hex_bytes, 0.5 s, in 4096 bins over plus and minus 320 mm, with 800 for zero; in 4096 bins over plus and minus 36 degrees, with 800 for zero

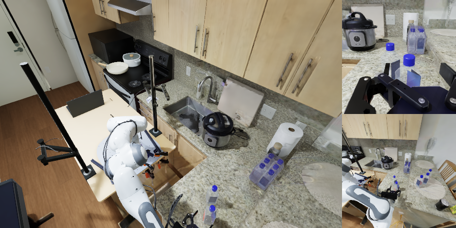R 175 998 320, 69 7 72, 73 1 -69, 88. Camera 1353, 0 66 75, 100 0 0

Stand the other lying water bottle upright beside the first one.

done
